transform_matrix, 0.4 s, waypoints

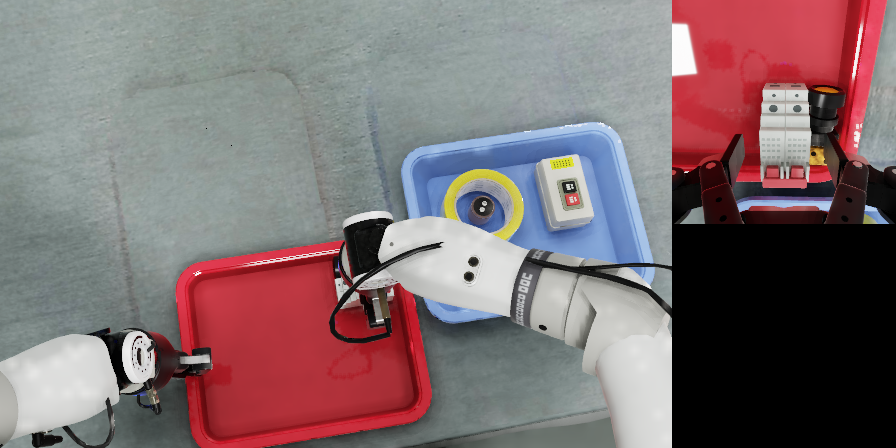R 397 -39 55, 0 0 -100, 100 -1 0, 68. L 334 217 28, -2 -26 -97, -8 -96 26, 18. Camera 191 43 1159, 26 -5 -96, -19 -98 0
right matrix: 0.014 1.000 -0.003 0.397 1.000 -0.014 0.000 -0.039 0.000 -0.003 -1.000 0.055; gripper: 0.068
left matrix: 0.996 -0.083 -0.022 0.334 -0.086 -0.962 -0.258 0.217 0.001 0.259 -0.966 0.028; gripper: 0.018

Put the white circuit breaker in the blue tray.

right matrix: 0.014 1.000 -0.004 0.397 1.000 -0.014 -0.001 -0.039 -0.001 -0.004 -1.000 0.054; gripper: 0.027
left matrix: 0.996 -0.081 -0.022 0.334 -0.084 -0.962 -0.258 0.217 0.000 0.259 -0.966 0.028; gripper: 0.000
